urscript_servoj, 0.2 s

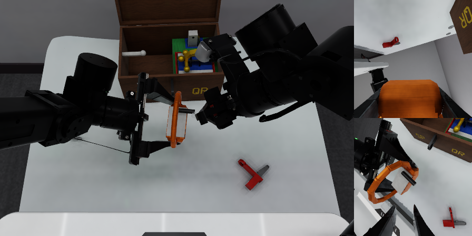R joints 38 77 62 -46 -17 14, 231 -64 227, 17 52 -84, 49 -78 -39, 23. L joints -31 96 42 10 47 -126, 247 -7 151, 0 -88 -47, 96 -14 25, 72. Camera 5 2 691, 43 -2 -90, -5 -100 0
servoj([0.6679, 1.3454, 1.0896, -0.7980, -0.2970, 0.2529]) # right
rq_move(189) # right
servoj([-0.5405, 1.6680, 0.7387, 0.1756, 0.8210, -2.1919]) # left
rq_move(46) # left

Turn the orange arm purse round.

servoj([0.5518, 1.2678, 0.9417, -0.6624, -0.4719, 0.0614]) # right
rq_move(190) # right
servoj([-0.5053, 1.7511, 0.8726, -0.0768, 1.0233, -2.0778]) # left
rq_move(77) # left
